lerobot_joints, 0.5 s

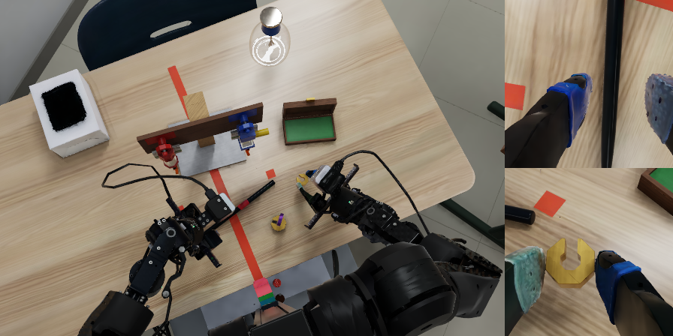R joints -18 41 -27 78 28 7 12, 242 -172 52, 74 39 -55, 46 -89 0, 25. L joints -24 -33 60 90 -29 -26 53, 225 54 55, 9 -33 -94, -97 -26 0, 29. Camera 76 21 1105, 21 -9 -97, -39 -92 0
{"right_j1.pos": -17.5, "right_j2.pos": 41.5, "right_j3.pos": -27.2, "right_j4.pos": 78.3, "right_j5.pos": 27.7, "right_j6.pos": 6.9, "right_j7.pos": 12.2, "right_grip.pos": 27, "left_j1.pos": -23.6, "left_j2.pos": -32.9, "left_j3.pos": 59.7, "left_j4.pos": 89.6, "left_j5.pos": -28.7, "left_j6.pos": -26.0, "left_j7.pos": 52.9, "left_grip.pos": 31}

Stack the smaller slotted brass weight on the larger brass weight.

{"right_j1.pos": -30.6, "right_j2.pos": 37.6, "right_j3.pos": -27.8, "right_j4.pos": 86.0, "right_j5.pos": 20.5, "right_j6.pos": -2.2, "right_j7.pos": 16.1, "right_grip.pos": 11, "left_j1.pos": -23.6, "left_j2.pos": -32.9, "left_j3.pos": 59.7, "left_j4.pos": 89.6, "left_j5.pos": -28.7, "left_j6.pos": -26.0, "left_j7.pos": 52.9, "left_grip.pos": 33}
